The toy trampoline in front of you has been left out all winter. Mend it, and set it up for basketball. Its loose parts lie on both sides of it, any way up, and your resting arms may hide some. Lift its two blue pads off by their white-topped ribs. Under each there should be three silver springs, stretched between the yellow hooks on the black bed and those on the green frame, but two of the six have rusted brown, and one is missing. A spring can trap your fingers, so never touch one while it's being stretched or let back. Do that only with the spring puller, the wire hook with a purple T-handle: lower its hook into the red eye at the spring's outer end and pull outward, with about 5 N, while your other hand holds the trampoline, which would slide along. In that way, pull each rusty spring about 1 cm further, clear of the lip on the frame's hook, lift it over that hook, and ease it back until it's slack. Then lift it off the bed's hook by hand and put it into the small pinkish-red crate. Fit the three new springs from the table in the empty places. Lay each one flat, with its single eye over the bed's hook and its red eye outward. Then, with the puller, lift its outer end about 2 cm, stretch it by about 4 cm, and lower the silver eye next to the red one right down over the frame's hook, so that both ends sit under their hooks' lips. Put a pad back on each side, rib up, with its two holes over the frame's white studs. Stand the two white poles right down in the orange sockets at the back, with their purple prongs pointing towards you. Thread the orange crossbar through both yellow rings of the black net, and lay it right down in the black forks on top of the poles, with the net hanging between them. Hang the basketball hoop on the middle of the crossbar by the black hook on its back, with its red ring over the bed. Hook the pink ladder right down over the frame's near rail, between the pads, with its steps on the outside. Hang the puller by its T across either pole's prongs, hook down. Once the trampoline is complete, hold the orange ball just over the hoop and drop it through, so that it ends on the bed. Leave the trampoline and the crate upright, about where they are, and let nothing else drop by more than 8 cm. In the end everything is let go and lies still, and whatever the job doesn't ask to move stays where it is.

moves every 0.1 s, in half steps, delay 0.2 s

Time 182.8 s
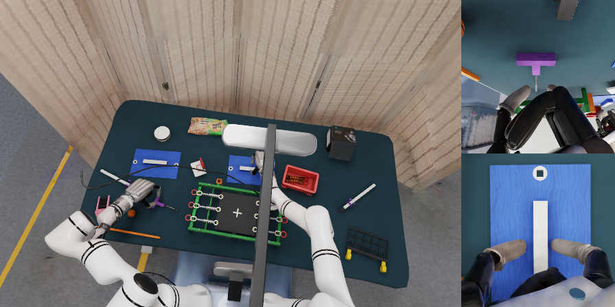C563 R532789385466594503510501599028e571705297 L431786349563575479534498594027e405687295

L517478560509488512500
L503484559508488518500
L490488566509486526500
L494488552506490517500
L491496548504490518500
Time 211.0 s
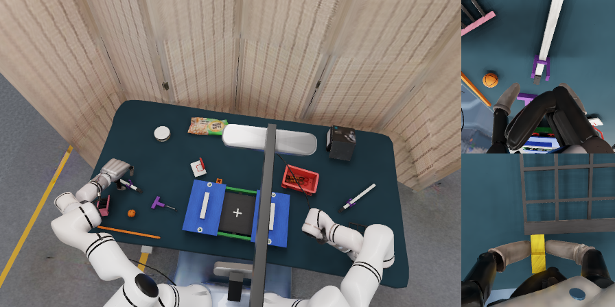C563 R628786295503599513598500480013e609697280 L397782365538590480530508595057e408685299

R509480512504462498492
R507480513504462498492
R503478515504462498492
R503478515504462498492
R499478518504462498492
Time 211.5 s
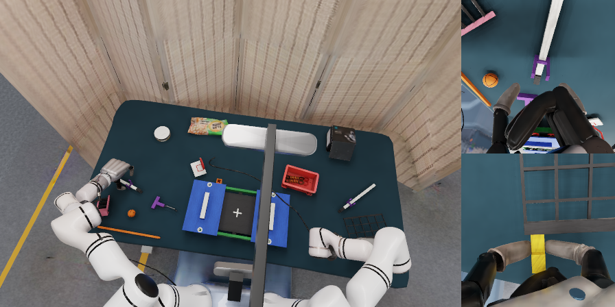C563 R629781299499599516598498517013e614690277 L397782365538590480530508595057e408685299

R496478519504462498492
R492480523502460497492
R490480522502462497492
R484480525502462497492
R483478527502460497492
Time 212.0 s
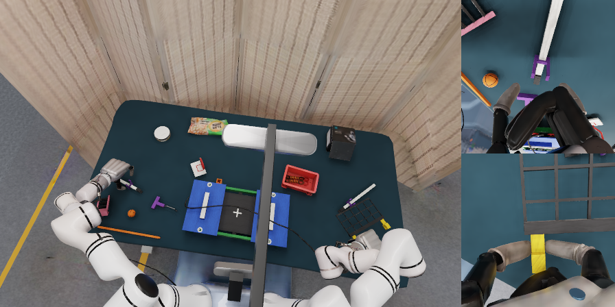C563 R627775305496598518587495549013e617684275 L397782365538590480530508595057e408685299

R476480530501460498492
R475480532502462497492
R469480535502462497492
R466480536502460497492
R460480539502460497492
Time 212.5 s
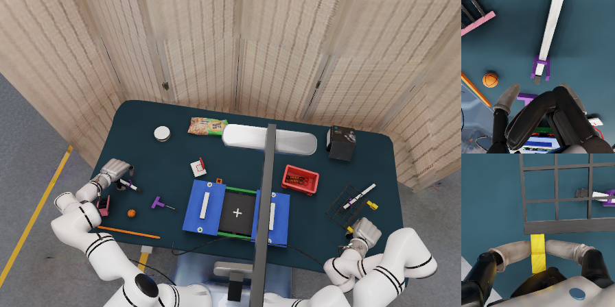C563 R621770312493598518567492574013e618678274 L397782365538590480530508595057e408685299

R457480540500462496492
R451482541499460497492
R450482543499460497492
R450484543500462496492
R447484546500462496492
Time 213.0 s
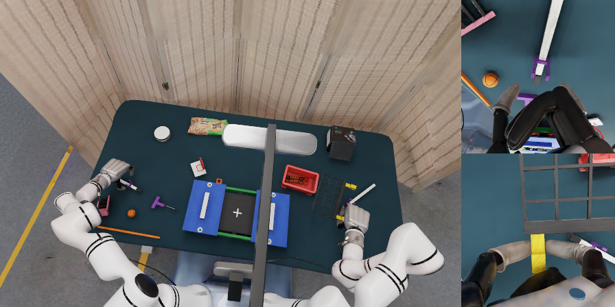C563 R609765324490598515534489593013e616670276 L397782365538590480530508595057e408685299

R465490526499476497492
R465490526500478496492
R455492532498470495492
R461490528499476497492e495482502
R463492525499476497492e495484502
